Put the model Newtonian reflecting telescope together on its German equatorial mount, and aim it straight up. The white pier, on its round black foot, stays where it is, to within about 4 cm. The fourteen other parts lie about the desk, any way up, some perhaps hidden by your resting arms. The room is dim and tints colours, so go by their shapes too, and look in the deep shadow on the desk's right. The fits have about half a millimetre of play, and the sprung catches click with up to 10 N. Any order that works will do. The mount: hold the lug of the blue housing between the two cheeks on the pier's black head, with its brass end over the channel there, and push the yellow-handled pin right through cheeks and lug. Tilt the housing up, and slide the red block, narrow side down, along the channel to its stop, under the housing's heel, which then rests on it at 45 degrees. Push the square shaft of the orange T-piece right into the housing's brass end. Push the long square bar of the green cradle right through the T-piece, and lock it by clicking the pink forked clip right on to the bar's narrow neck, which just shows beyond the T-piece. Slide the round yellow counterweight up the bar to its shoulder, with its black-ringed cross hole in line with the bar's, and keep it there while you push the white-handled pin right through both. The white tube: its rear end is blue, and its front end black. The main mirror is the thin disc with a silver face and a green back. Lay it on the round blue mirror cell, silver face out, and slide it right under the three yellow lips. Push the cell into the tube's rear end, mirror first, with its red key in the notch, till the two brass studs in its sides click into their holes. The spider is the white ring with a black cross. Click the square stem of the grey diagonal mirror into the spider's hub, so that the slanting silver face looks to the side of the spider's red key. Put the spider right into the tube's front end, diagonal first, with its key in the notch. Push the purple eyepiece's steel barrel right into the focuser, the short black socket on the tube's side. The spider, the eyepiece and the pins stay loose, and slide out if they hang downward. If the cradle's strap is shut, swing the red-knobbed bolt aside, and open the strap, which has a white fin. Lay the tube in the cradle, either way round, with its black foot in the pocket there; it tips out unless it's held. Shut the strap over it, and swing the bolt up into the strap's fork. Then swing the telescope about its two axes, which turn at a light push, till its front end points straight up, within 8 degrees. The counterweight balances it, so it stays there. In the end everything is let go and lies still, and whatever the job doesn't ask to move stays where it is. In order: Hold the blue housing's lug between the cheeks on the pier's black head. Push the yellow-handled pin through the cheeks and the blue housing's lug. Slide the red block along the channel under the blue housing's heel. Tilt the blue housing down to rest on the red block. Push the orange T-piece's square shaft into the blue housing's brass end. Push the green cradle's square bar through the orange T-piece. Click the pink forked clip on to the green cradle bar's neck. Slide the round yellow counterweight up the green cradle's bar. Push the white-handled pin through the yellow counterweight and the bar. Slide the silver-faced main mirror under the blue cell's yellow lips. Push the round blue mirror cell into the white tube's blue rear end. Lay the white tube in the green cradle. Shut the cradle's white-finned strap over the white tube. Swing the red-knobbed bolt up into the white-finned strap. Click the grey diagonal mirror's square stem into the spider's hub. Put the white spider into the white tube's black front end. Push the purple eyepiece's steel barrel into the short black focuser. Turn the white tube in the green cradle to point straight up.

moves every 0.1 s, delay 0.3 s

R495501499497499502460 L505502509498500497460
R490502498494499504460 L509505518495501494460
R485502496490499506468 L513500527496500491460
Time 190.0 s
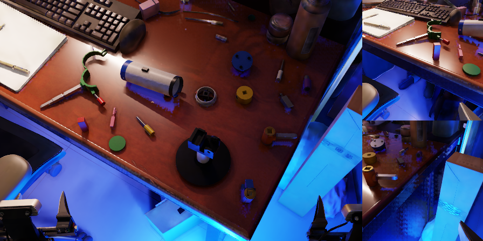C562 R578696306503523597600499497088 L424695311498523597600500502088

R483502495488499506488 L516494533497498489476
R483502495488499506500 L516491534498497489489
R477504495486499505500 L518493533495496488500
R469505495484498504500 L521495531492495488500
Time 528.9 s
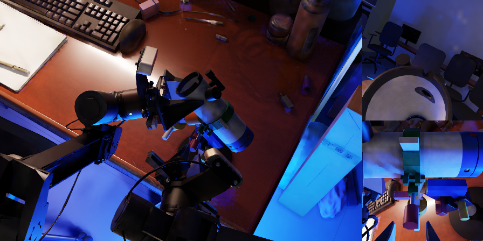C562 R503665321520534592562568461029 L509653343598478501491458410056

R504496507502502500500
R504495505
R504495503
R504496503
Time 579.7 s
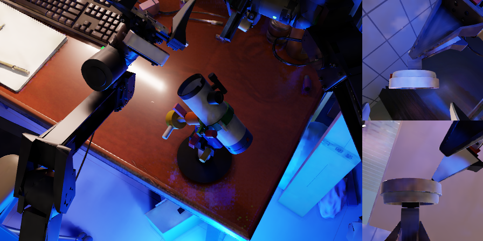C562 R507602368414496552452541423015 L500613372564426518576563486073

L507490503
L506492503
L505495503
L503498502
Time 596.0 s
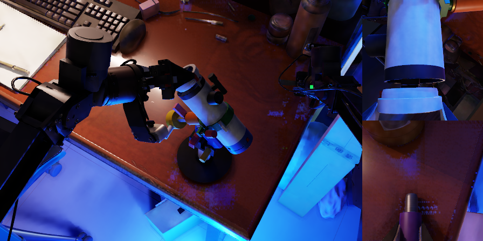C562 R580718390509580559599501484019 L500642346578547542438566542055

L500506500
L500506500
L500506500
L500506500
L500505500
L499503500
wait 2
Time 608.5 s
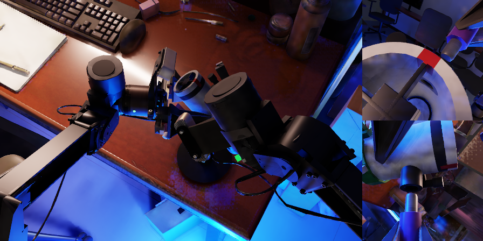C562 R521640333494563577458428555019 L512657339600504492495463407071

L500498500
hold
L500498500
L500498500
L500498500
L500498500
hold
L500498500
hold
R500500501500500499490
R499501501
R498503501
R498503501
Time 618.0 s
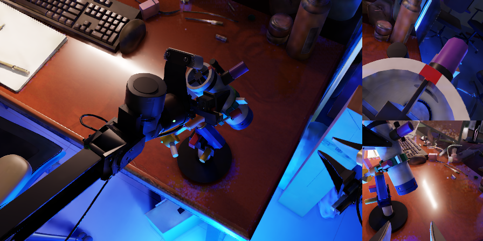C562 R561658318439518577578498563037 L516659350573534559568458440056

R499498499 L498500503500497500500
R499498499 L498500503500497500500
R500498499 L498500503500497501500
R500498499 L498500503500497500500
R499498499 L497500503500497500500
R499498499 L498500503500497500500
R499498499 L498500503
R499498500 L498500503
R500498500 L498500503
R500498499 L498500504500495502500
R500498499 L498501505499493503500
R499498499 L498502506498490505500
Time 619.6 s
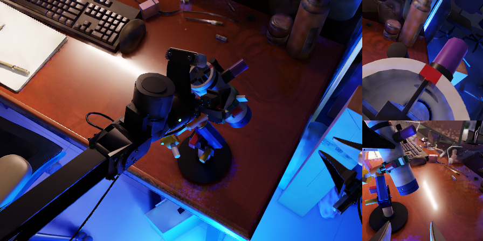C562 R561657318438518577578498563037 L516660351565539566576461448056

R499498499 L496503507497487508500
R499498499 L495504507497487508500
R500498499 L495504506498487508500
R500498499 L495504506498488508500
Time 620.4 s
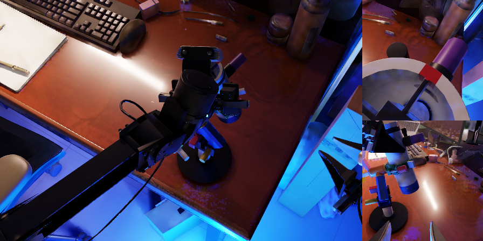C562 R561657318438518577578498563037 L516663355535553577593476474056

R500498499 L493505505497488509500
L493505505497488509500
R499498499 L493505505497488510500
R499498499 L493504504497489509500
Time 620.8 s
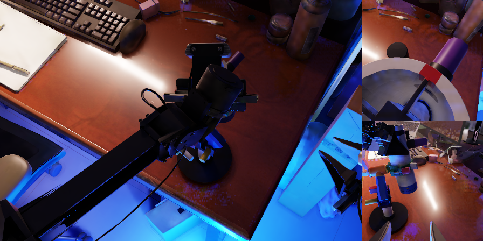C562 R561657318438518577578498563037 L516664357519559578598486487056

R500498499 L493504503498491507500
L493502502498493505500
R499498499 L494502502499495504500
R499498499 L494501501500496503500
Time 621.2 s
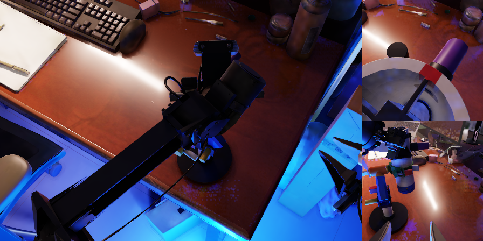C562 R561657318438518577578498563037 L515666358503563577600497498056

R499498499 L495500501500497502500
R499498499 L495500501
L496500501
L496500501
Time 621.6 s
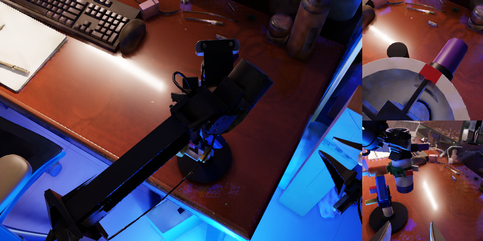C562 R561657318438518577578498563037 L515666358499564577600499502056

L496500501
L496500501
L496500501
L496500501
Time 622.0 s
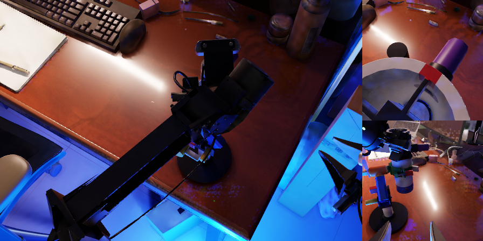C562 R561657318438518577578498563037 L515666359499564577600499502056

L496500501
L496500500
L497500500
L498500500
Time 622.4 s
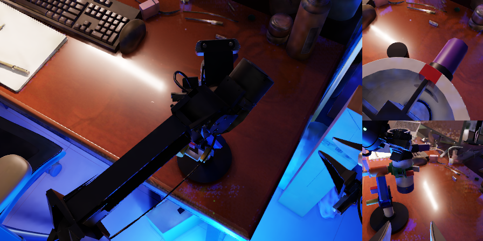C562 R561657317438518577578498563037 L514666359499564577600499502056

L498500500
L498500500
L498500500
L498500500
L498500500
L498500500
L498500500
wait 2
L499500500500500501526
L500500500500500501526
L501498501501500500516
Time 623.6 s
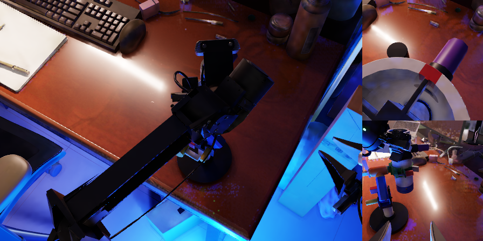C562 R561657317438518577578498563037 L514666359498564577600500503056

L501494502
L501492500
L502491499
L501488496
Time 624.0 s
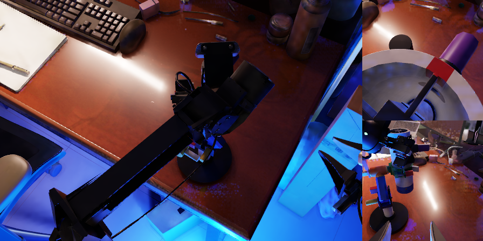C562 R561657317438518577578498563037 L514668358496565576600502503081

L501484493502500498500
L501477485502500498500
L501472479502500497500
L496471472502503496500
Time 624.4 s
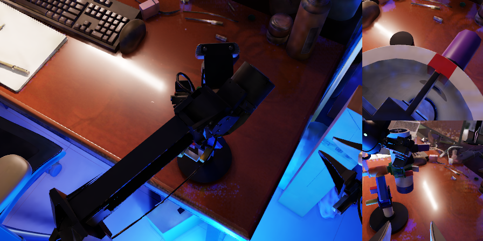C562 R561657317438518577578498563037 L514668357496566575600503503081

L490472470502505495500
L494478483503504495500
L489487488504508493500
L481497484503513493500
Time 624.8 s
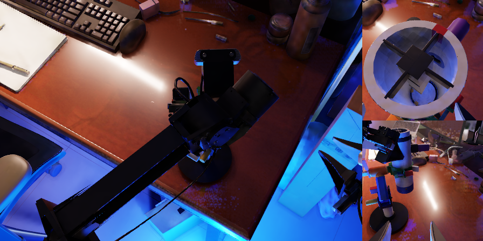C562 R561657317438518577578498563037 L510661347498566575600503501081

L483490486504513491500
L482485490507513490500
L478491488507515491500
L480491489507514492500
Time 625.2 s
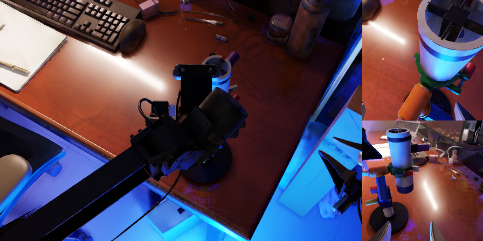C562 R561657317438518577578498563037 L502660340509565575599497490081

L480487492510513492500
L476489492511513492500
L476488493510513492500
L476485495512513492500
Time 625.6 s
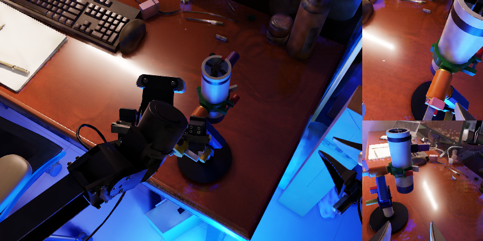C562 R561657317438518577578498563037 L491661335525560576596491475081

L474487494513513493500
L473487494514512494500
L473486494514513496500
L473487494515514497500
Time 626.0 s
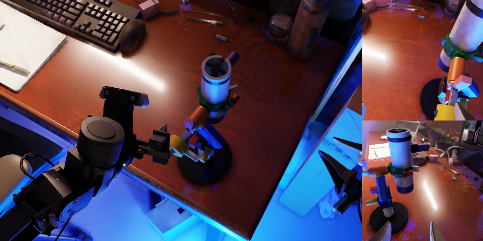C562 R561657317438518577578498563037 L478661333538551577592487463081

L473488493515514498500
L473489492515514499500
L474489492515514499500
L477489492514513500500
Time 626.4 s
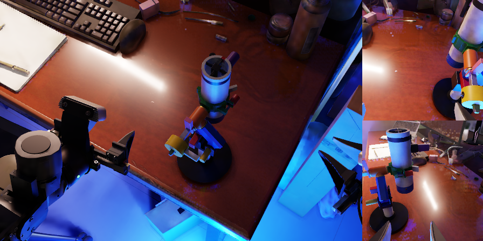C562 R561657317438518577578498563037 L464661331549540577587489451081

L486488493512511500500
L490489494511510500500
L490490495511509500500
L491490496510508500500
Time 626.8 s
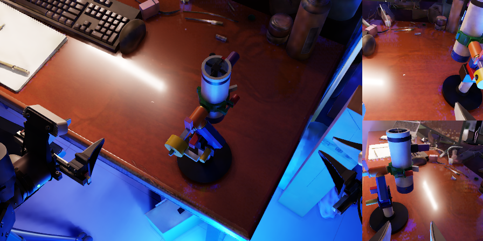C562 R561657317438518577578498563037 L452661329557531576581493442081

L494490496509507500500
L496491497508507500500
L498492497507506501500
L498492497507505501500
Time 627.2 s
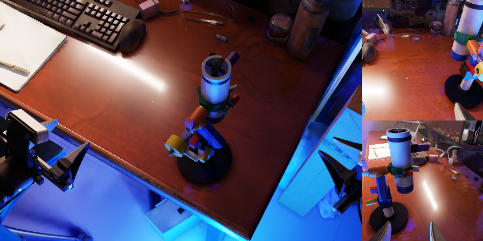C562 R561657317438518577578498563037 L447660328562526574577496437081

L497492497507505501500
L496492497507505501500
L497493497507506501500
L500493498506505501500
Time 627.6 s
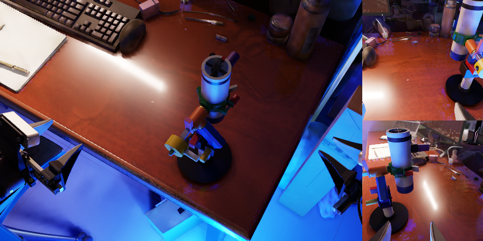C562 R561657317438518577578498563037 L445660328564523573576497435081

L503493498505504501500
L503492498505503501500
L503493498505503501500
L503493498505503501500
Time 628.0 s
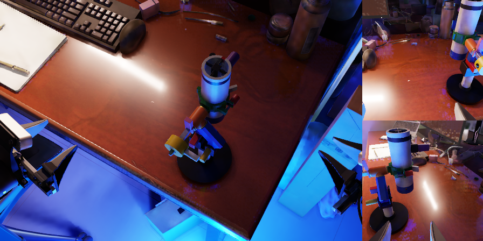C562 R561657317438518577578498563037 L443660328566522572574498433081

L503492499504503500500
L503492499504503501500
L503492498504503501500
L503492498504503501500
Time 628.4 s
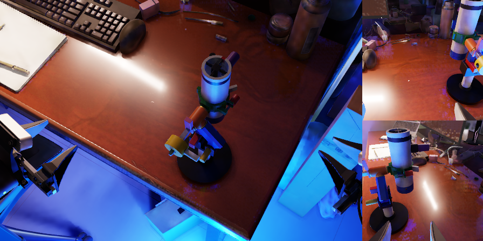C562 R561657317438518577578498563037 L443660328566522572574499433081

L503492498505503501500
L503491499505503501500
L503491499505503501500
L504492498504503500500
L504492498504503500500
L503492499505503501500
L503492499505503501500
L504492498504503501500
L504493498504503500500
L503493498504503500500
L503493498504503501500
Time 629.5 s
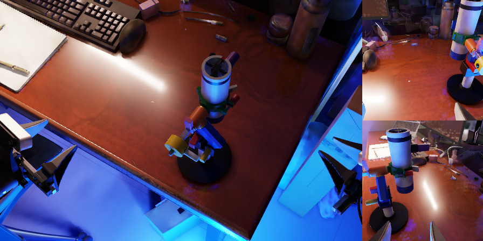C562 R561657317438518577578498563037 L443660328566521572574499433081

L503492499504503501500
L503493499504503500500
L503492498504503500500
L503492498504503501500
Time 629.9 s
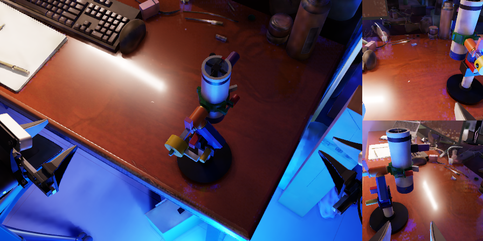C562 R561657317438518577578498563037 L443660328566521572574499433081

done
